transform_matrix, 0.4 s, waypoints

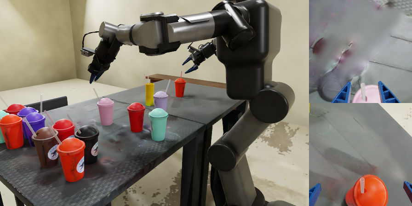R 476 -318 225, 72 28 -64, 62 -67 41, 100. L 582 378 234, 63 3 -77, 23 -96 16, 32. Camera -309 1040 459, 58 -75 -30, -79 -62 1
right matrix: 0.313 0.624 0.716 0.476 0.689 -0.668 0.281 -0.318 0.654 0.406 -0.639 0.225; gripper: 0.100
left matrix: 0.739 0.231 0.632 0.582 0.278 -0.960 0.026 0.378 0.613 0.156 -0.774 0.234; gripper: 0.032

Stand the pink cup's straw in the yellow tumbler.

right matrix: 0.313 0.624 0.716 0.476 0.689 -0.668 0.281 -0.318 0.654 0.405 -0.639 0.225; gripper: 0.101
left matrix: 0.739 0.234 0.631 0.586 0.279 -0.960 0.028 0.372 0.613 0.155 -0.775 0.183
